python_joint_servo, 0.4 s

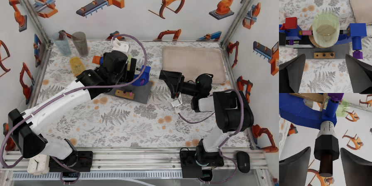R joints 4 97 28 69 -71 -104, 348 -133 196, 26 97 0, -25 7 97, 58. L joints -48 81 77 -30 -28 -16, 324 62 276, 83 -23 -51, -26 -97 1, 78. Camera -172 7 954, 49 -2 -87, -1 -100 2
right.servo_j([0.064, 1.686, 0.487, 1.213, -1.241, -1.823])
right.gripper.move(0.058)
left.servo_j([-0.830, 1.412, 1.348, -0.527, -0.492, -0.276])
left.gripper.move(0.078)

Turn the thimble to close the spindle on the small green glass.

right.servo_j([0.065, 1.686, 0.491, 1.213, -1.236, -1.819])
right.gripper.move(0.053)
left.gripper.move(0.079)
